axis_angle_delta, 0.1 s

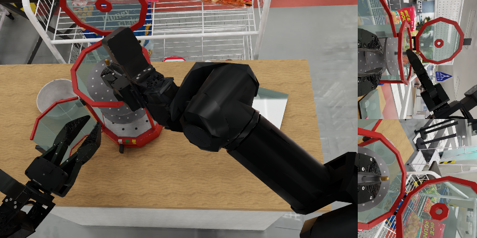R 564 2 254, 64 58 -50, 67 -74 0, 10. L 451 47 212, 86 -52 0, -52 -86 0, 27. Camera 151 -204 851, 43 8 -90, 1 -100 -9

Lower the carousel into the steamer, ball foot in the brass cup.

right position: -0.1 0.0 -0.8; rotation: -0.51 0.83 0.22 0.2; gripper: 0.0
left position: 0.0 0.0 0.0; gripper: 2.6
